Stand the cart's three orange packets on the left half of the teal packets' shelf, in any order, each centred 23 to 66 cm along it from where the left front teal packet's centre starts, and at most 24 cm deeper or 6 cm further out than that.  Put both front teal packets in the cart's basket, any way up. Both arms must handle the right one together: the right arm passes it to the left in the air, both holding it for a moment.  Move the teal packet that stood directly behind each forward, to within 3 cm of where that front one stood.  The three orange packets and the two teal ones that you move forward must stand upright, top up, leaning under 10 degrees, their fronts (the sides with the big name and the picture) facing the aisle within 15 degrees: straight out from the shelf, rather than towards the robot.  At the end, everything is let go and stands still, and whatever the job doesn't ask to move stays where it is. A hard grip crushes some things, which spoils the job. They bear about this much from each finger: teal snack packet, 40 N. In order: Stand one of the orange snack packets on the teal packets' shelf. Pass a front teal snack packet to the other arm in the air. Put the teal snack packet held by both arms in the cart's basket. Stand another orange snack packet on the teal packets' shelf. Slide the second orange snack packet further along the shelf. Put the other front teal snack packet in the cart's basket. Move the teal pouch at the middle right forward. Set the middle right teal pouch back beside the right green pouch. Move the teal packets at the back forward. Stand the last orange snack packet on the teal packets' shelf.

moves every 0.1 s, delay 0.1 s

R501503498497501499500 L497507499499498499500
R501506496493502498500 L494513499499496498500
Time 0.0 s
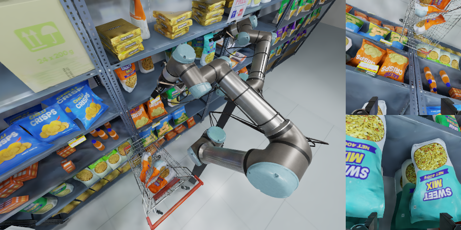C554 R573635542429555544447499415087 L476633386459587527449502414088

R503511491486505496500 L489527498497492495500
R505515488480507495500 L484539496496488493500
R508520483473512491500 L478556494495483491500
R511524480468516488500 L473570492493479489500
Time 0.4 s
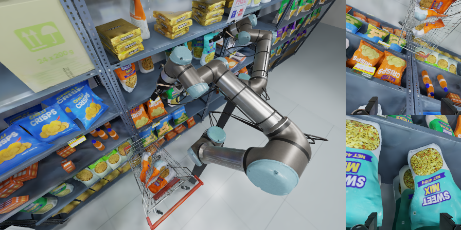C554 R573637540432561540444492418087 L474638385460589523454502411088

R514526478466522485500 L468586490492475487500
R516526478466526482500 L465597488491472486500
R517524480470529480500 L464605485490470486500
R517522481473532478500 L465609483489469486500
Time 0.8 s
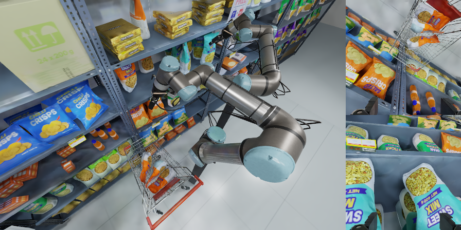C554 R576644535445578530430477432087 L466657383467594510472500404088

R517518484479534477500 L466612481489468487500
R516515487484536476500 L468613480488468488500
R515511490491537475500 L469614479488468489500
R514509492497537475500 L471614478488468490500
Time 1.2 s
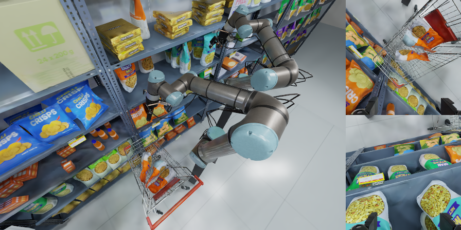C554 R580649530469592524411481459087 L458683379477597494497493400088

R511505494504537475500 L472615478488468492500
R509502496509537476500 L473615477488469494500
R506499499516536477500 L475615477488469496500
R503496500521534478500 L476616476488469497500
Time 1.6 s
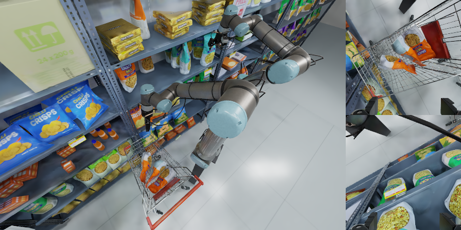C554 R584651528498596528401502489087 L451711375488597479523483404088

R499493502528531480500 L477616476489470499500
R495491504533529482500 L477616476489470500500
R489489506539525484500 L477615477490471502500
R485487508543521487500 L477615477490471504500
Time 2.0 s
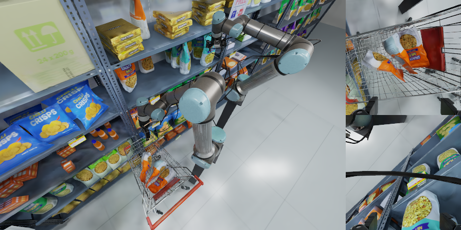C554 R585651528525587543404519518087 L445738369496595468545473415088

R477485511549516490500 L478615477490472506500
R471483514553511493500 L478616477491472508500
R465484523553505497500 L479616476492473510500
R461486530551500499500 L479616476492473511500
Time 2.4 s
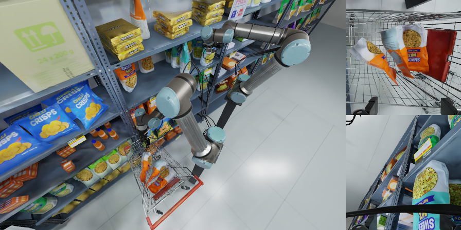C554 R581648531542562567410517541087 L439766364501592460565469431088

R467492537538497500500 L480616476493474512500
R475498541526497501500 L481616475494475513500
R484501536515497501500 L482616474495477514500
R492503532508499500500 L483616472496478515500
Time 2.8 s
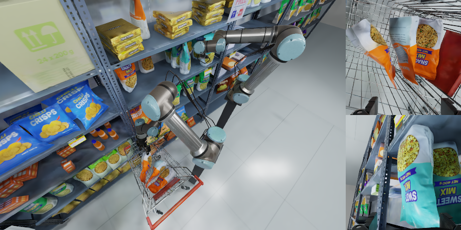C554 R573645539542535584410503544087 L434793358501589455581473448088

R496503522504499500500 L485611470497481514500
R498502514 L487607468497483513500
R499501507 L491593468498488509500
R500501504 L493581469499491507500
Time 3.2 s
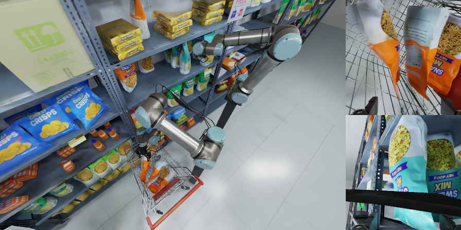C554 R571646545541531586410501543087 L430820352499588452591482463088

L496563473499495504500
L498548477500497502500
L499532484
L500519490
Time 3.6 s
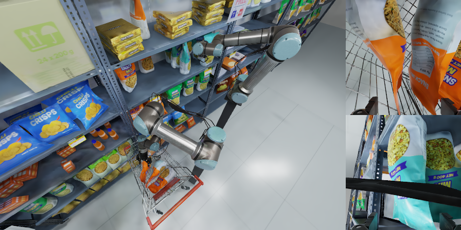C554 R571646546541531586410501543087 L429836345498587452594485469088

L500511494
L500505497
L500503498
hold
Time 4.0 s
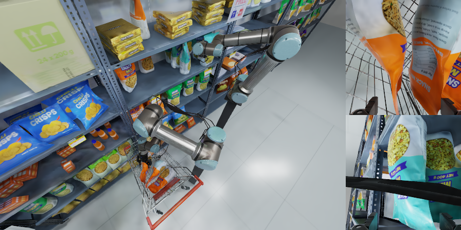C554 R571646546541531586410501543087 L429840343498588452594485469088

hold
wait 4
L498508498
L496517496
L493534489
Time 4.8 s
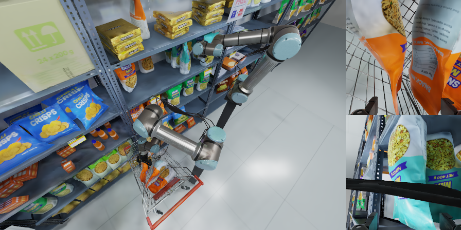C554 R571646546541531586410501543087 L429841343498588452594485469088

L492548483
L493554478
L495556475
L497548476
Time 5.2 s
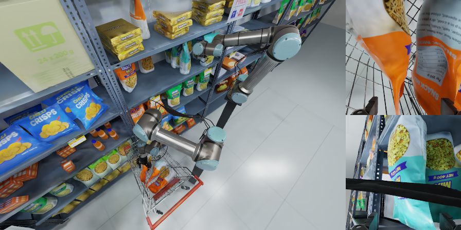C554 R571646546541531586410501543087 L427850340498588452594485469088

L498541479
L499528485
L500518490
L500510495
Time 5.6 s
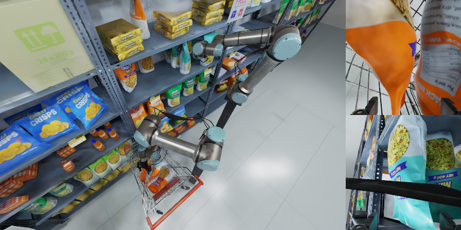C554 R571646546541531586410501543087 L426860335498588452594485469088

L500505498
L500502499
hold
hold
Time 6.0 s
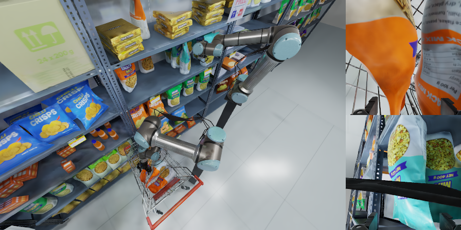C554 R571646546541531586410501543087 L426862334498588452594485469088

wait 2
L498500501500500500460
L496500502500500500460
L494501502500500500460
L493501503
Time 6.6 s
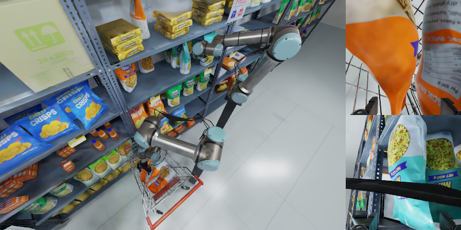C554 R571646546541531586410501543087 L426862334498588452594486469084

L492501503500500500460
L492501503500500500460
L495495507501499499460
L497488511502498499460
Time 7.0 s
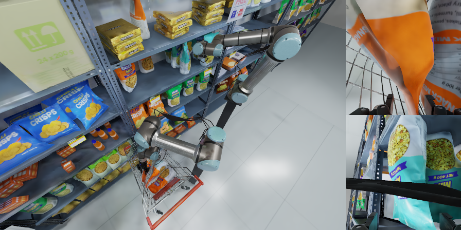C554 R571646546541531586410501543087 L424863334498588452594486469046

L500475522505496499460
L502463532508495499461
L503446535510491499464
L503433534511488499465
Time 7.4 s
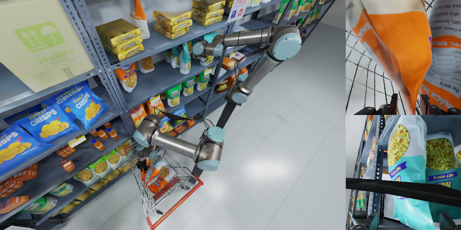C554 R571646546541531586410501543087 L424858338500589455595486471035

L503429528510486499466
L503428521508486499466
L502439515506488499490
L502450510505490499490
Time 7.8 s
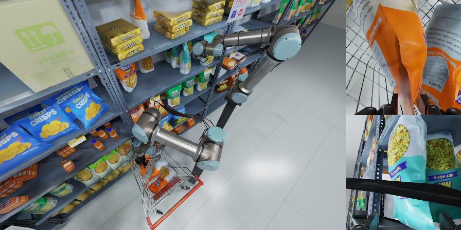C554 R571646546541531586410501543087 L424842345505593462597487480034

L501466506503493499490
L501478504502495499490
L500488502501497500490
L500493501
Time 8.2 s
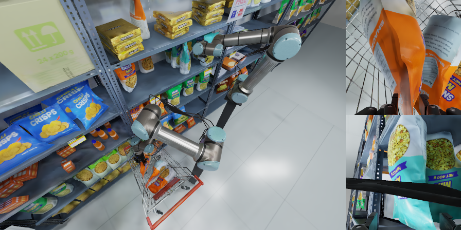C554 R571646546541531586410501543087 L425833347508594466598487486033

L500496501
L500497501
L499498501
hold
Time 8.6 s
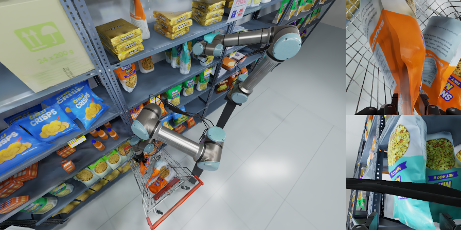C554 R571646546541531586410501543087 L425832347508594466598487487033

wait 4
L502494501499501499490
L504486503498501499490
L507471507495503498490
L511459509493504498490
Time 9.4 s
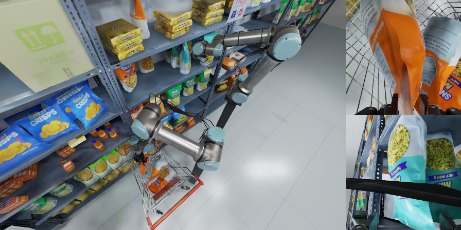C554 R571646546541531586410501543087 L425830348508593466598486487033

L514440513489506498490
L516426516487508498490
L516411518484510499490
L516400520482512500490
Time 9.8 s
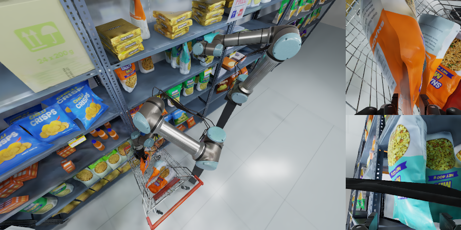C554 R571646546541531586410501543087 L428818351508590458597484484033

L514393522481515502490
L514390524480517503490
L513388526480519504490
L512388528480520504490
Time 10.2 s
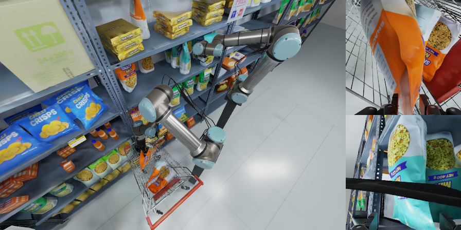C554 R571646546541531586410501543087 L431793356502583444595481476033

L511388530481521505490
L511388531481522506490
L511388534482523507490
L511388535482524507490
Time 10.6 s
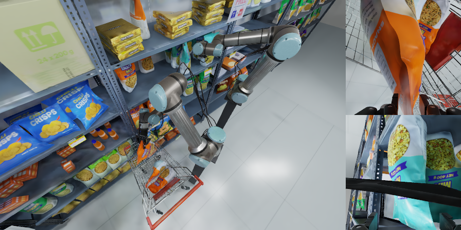C554 R571646546541531586410501543087 L434766363488573432591480463033

L511389537483525508490
L511390539484526509490
L511391540485527510490
L511391542486527510490
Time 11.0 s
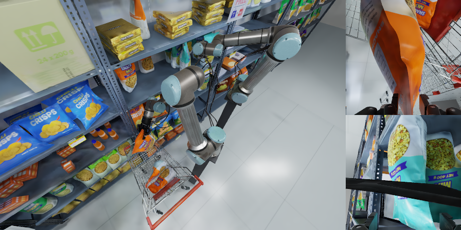C554 R571646546541531586410501543087 L436739372469561427583479448033

L512392543487528511490
L513392544487528512490
L514393545488528513490
L515393546489528514490
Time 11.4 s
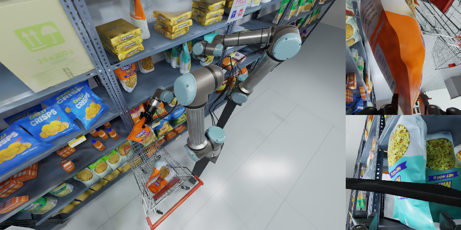C554 R571646546541531586410501543087 L439713383448549430571479432033

L516394547490529514490
L518394548492529515490
L520395549493530515490
L522395549494530515490
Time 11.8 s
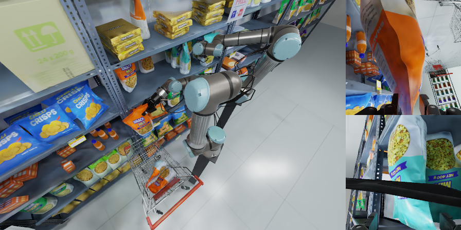C554 R571646546541531586410501543087 L442687394428537442555480419033

L522402546495529515490
L523408543496527515490
L521420538497524513490
L519430533498520511490
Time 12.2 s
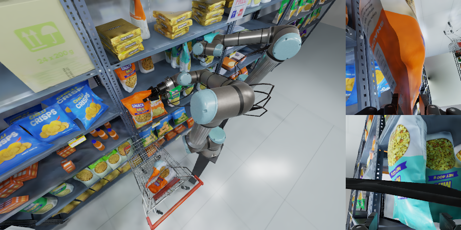C554 R571646546541531586410501543087 L448663405412524460537482409033

L515446526499516509490
L512458520500512507490
L508473513500508505490
L505483508500505503490
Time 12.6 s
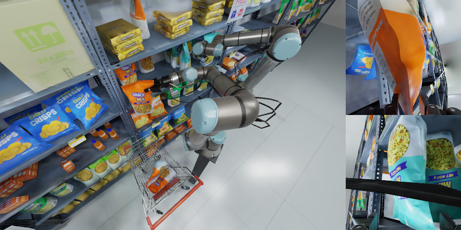C554 R571646546541531586410501543087 L451649412405517472525483405033

L503491505500503502490
L501495503
L501498502
L500499502
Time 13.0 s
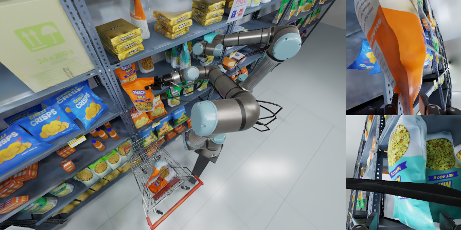C554 R571646546541531586410501543087 L452646413404515475522484404033

hold
hold
hold
hold
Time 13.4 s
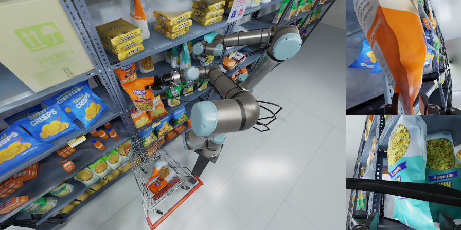C554 R571646546541531586410501543087 L452646414404515476522484404033

hold
hold
hold
hold
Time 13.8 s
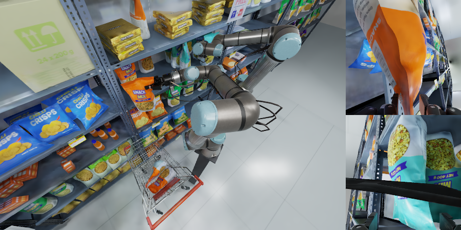C554 R571646546541531586410501543087 L452646414404515476522484404033

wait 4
L499501504498501499490
L498502508496502499490
L496504518491504498490
L495506525487506498490
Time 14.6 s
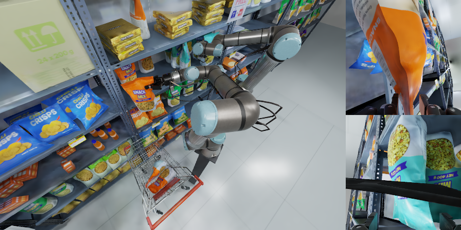C554 R571646546541531586410501543087 L452646415404515476521483404033

L493507535481508499490
L491508542477510499490
L490508547474510500490
L489508549472509501490
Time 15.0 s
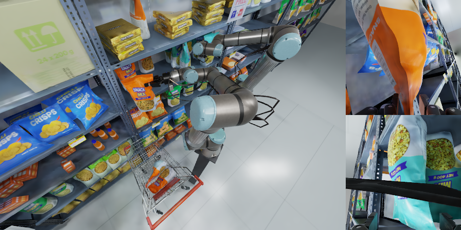C554 R571646546541531586410501543087 L451648422403513480515469406033

L489505548472508503490
L488503547473506504490
L488500544476504505490
L488498542479502506490
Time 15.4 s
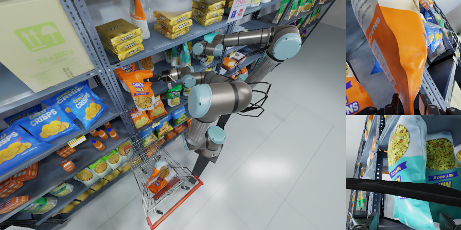C554 R571646546541531586410501543087 L448650434402508485509449415033

L488495539484500507490
L487494536488499507490
L487493531494496507490
L486493527499497507490
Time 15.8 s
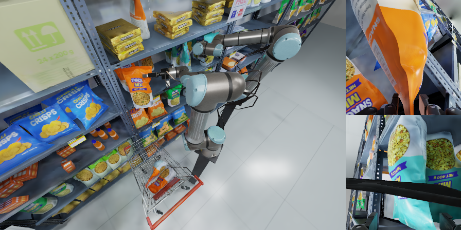C554 R571646546541531586410501543087 L445649443401501485511437423033

L490494519501495506490
L490494514507493506490
L489495509512491506490
L486496503520489506490
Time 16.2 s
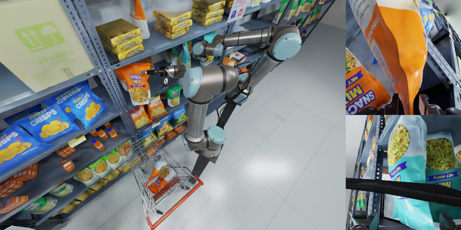C554 R571646546541531586410501543087 L442647449402496483516438423033

L482499498527487507490
L479502489534485508490
L477507480540483508490
L476515477539484508490
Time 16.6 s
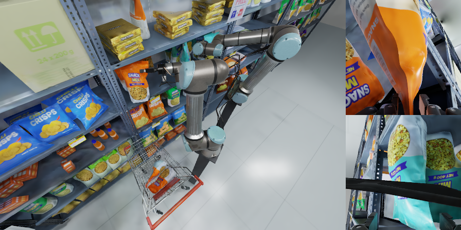C554 R571646546541531586410501543087 L439645451403494476524449417033

L477523477536485507490
L480528484527489505490
L484529493517493503490
L490522499509496502490
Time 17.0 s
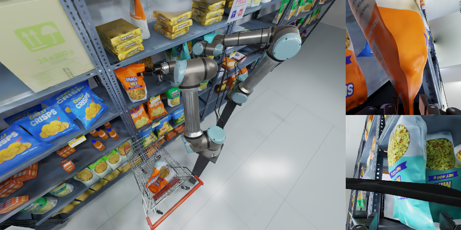C554 R571646546541531586410501543087 L434648447407497463536476410033

L494514501505498501490
L497508501
L497506502
L498506502
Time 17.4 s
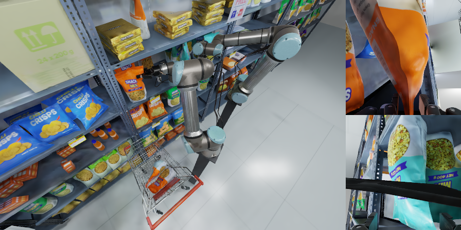C554 R571646546541531586410501543087 L432651446408498460539482410033

L498506502
L498506502
L498506502
L498506501
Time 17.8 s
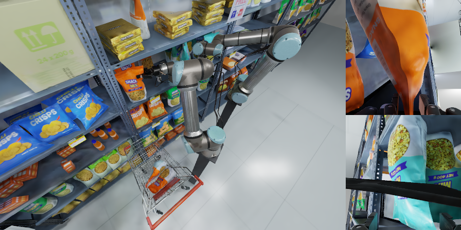C554 R571646546541531586410501543087 L432651446408498460539482410033

L498506501
L498506501
L497506501
L498506501
L498506501
L498506501
R500501504 L499503501499500500524
R499502508 L500500501499500500524
R499503517 L500500501499500500524
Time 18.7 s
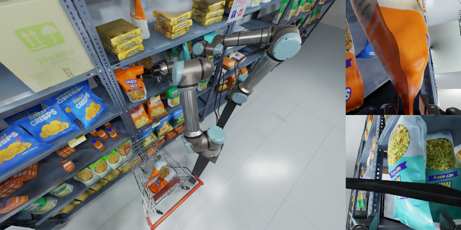C554 R571646546541531586410500543087 L432651446408498460539482410033

R499505525 L500500501499500500524
R501507533 L508500504499500500523
R502508540 L516500507500500500508
R508511542 L532500514
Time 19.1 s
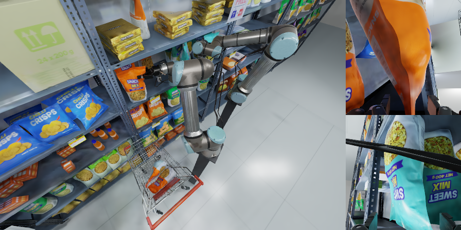C554 R571647551541531586410500543087 L433651447408498460539482410057

R513512543 L545501520
R517513538 L560504526498504499500
R518512534 L572508531497507499500
R517510527 L555520521492521497500
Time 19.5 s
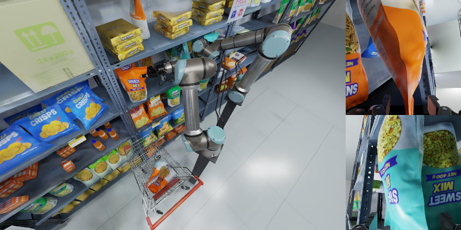C554 R573650561541531586410500543087 L442651451408498461539482410057

R514509522 L535530510489533496500
R510506515 L511540494487543493500
R506504509 L493547482487549491500
R504503505 L485552472489549489500
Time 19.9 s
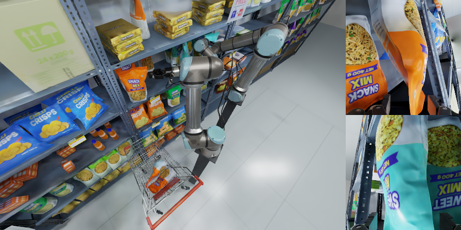C554 R577652567541531586410500543087 L451657454401499483516473405057

R502502502 L482554465490547486500
R501501501 L482553461493543485500
L484551458495540484500
L485549456498536483500
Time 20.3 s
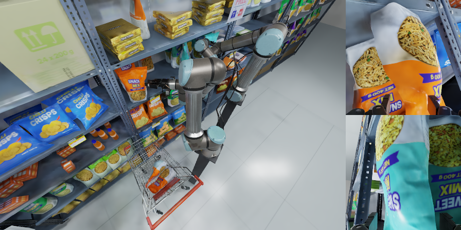C554 R578652568541531586410500543087 L446670447403509522476466409056

L486547455500533482500
L486545455502529482500
L486543455503527482500
L485541456505525482500
